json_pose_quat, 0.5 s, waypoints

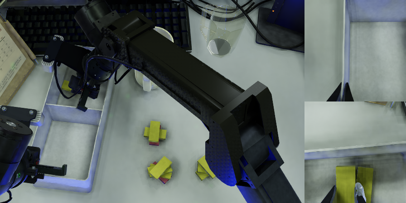R 429 121 40, 9 52 -85, 98 -19 -1, 19. L 260 189 60, 56 -8 -83, -14 -99 0, 2. Camera -5 -5 711, 51 -4 -86, -1 -100 4
{"right": {"position": [0.429, 0.121, 0.040], "rotation": [0.179, -0.744, -0.609, -0.209], "gripper": 0.019}, "left": {"position": [0.260, 0.189, 0.060], "rotation": [0.021, 0.953, -0.065, 0.294], "gripper": 0.002}}

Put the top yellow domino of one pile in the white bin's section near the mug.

{"right": {"position": [0.428, 0.123, 0.040], "rotation": [0.182, -0.743, -0.608, -0.210], "gripper": 0.035}, "left": {"rotation": [0.021, 0.953, -0.066, 0.294], "gripper": 0.000}}
